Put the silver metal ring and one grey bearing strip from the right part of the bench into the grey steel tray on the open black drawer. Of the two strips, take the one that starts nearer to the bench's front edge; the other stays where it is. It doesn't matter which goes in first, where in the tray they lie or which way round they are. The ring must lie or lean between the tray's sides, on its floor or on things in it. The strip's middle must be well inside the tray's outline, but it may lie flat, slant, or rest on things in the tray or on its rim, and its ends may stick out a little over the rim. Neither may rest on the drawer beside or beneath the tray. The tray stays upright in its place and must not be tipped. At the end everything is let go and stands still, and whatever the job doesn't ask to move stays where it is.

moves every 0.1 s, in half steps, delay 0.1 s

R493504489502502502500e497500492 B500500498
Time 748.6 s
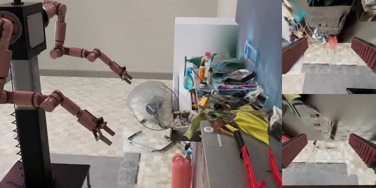C520 R467684603576565496491504400081e338631610 L484687833574567498494504400081e357630843 E500541

R468520458507506511500e491496469 L502500496
R439530419510514519500e481490439 L502500496
R417526389514520523500e473480414 L502498496
R399514372516522529500e469466394 L502498496
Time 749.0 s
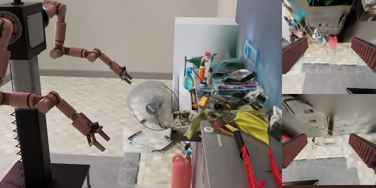C520 R458687590569572494482509402081e335629601 L484687833574567498494504400081e357630843 E500541

R391496371515524533500e472450380 L500498496
R388472383515524533500e476434378
R390452403515522533500e480420381
R396438428511520535500e493410390
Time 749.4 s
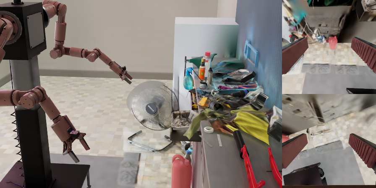C520 R434684565549587494460516410081e330617576 L484687833574567498494504400081e357630843 E500541

R402430456507516536500e506406403
R412430479505510536500e515406418
R423436494503506534500e525416438
R436444503500504528500e524430456
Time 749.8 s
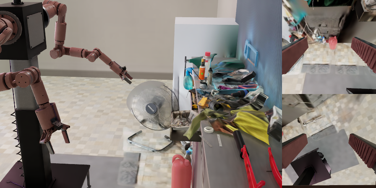C520 R414669557523597495446509416081e331598557 L484687833574567498494504400081e357630843 E500541

R450458506500502522500e522448470
R470478505499500514500e515470485
R488494503e506490496
R494500502
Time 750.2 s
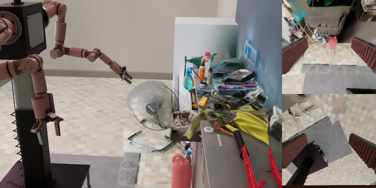C520 R405661558510599495444501417081e335588551 L484687833574567498494504400081e357630843 E500541

R496500500
hold
R496502502
R496502502
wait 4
B505501503
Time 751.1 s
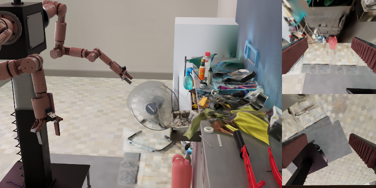C520 R405661558510599495444501417081e336588550 L484687833574567498494504400081e357630843 E500541

B510501506
B515501508
B518501509
B519501510
B519502510
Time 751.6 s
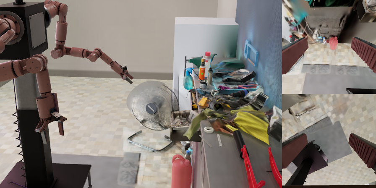C520 R410661559510599495445501416081e340588550 L486687834574567499495504400081e359630843 E500541

B519502510
B519502510
B519502510
B519501510
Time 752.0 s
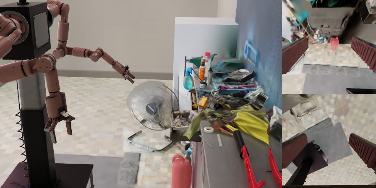C520 R418661560510599495447501415081e349588550 L489687837574567501497504400081e361630844 E500541

B519501510
B520501510
B520502510
B520502511
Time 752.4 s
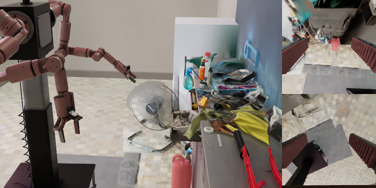C520 R426661562510599495448501414081e357588551 L492687840574567502499504400081e364630844 E500541

B519502510
B519502510
B519502510
B519501510
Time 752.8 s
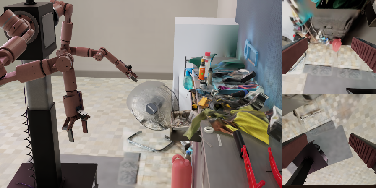C520 R435661563510599496450501413081e366588551 L494687843574567503501504400081e367630844 E500541

B519501510
B519501510
B520502511
B520502510
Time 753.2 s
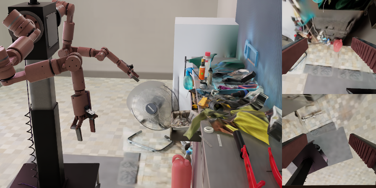C520 R443661565510599496452501412081e374588552 L497687846574567505503504400081e369630845 E500541

B520502510
B520502510
B519501510
B519501511
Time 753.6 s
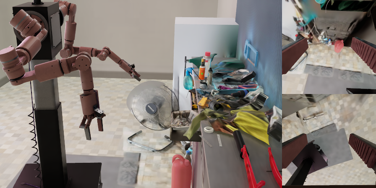C520 R451661568510599496453501411081e382588553 L500687850574567506505504400081e372630846 E500541

B519501510
B519502510
B519502510
B519502510
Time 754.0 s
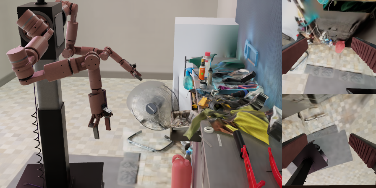C520 R459661570510599496455501411081e391588553 L502687853574567508507504400081e375630846 E500541

B520502511
B520501511
B520501510
B520501510
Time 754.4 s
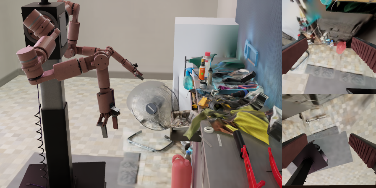C520 R467661572510599496457501410081e399588555 L505687856573567509509504400081e377630847 E500541

B519502510
B519502510
B519502510
B519501510
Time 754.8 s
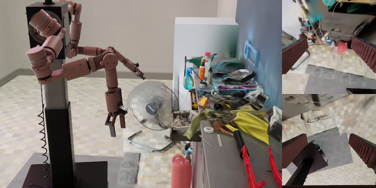C520 R475661575510599497459501409081e408588556 L507687859573567511511504401081e380630848 E500541

B519501510
B519501510
B520502510
B520502511
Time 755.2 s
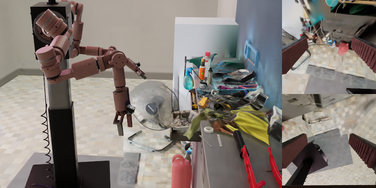C520 R483661577510599497461501408081e416588557 L509687862573567512513504401081e382630849 E500541

B520502511
B520501511
B519501510
B519501510
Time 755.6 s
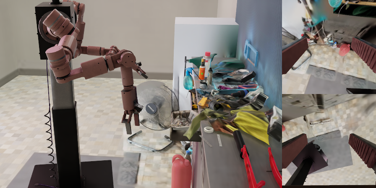C520 R491661581510599497462501407081e424588559 L512687866573567514515504401081e385630850 E500541

B519501510
B519501510
B520502510
B520502510
